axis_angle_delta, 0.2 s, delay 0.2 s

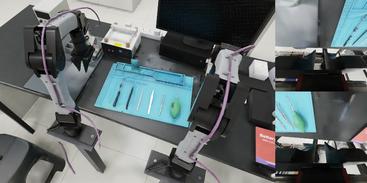R 261 -261 133, 0 1 -100, 11 -99 -1, 32. L 261 316 121, -4 -2 -100, 12 -99 1, 32. Camera -199 -146 783, 53 21 -82, 36 -93 0

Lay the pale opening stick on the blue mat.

right position: 0.0 -0.5 -0.8; rotation: -0.17 0.97 -0.19 2.1; gripper: 3.2
left position: 0.0 0.0 0.0; gripper: 3.2
